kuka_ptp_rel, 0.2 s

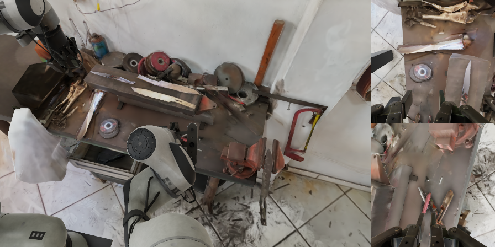R joints -45 -39 99 -135 20 152 125, 405 51 187, 49 -11 -86, -87 -16 -47, 13. L joints 11 7 4 -106 -9 111 -68, 565 478 301, -1 -13 -99, 100 -5 0, 44. Camera 0 -55 957, 53 11 -84, 20 -98 0

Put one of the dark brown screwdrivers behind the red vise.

R: PTP_REL {A1 -2.11, A2 -3.35, A3 3.73, A4 2.60, A5 2.67, A6 -0.42, A7 4.85}
L: PTP_REL {A1 0.00, A2 0.17, A3 -0.01, A4 0.36, A5 -0.01, A6 -0.19, A7 0.02}
L: GRIP(43.9)
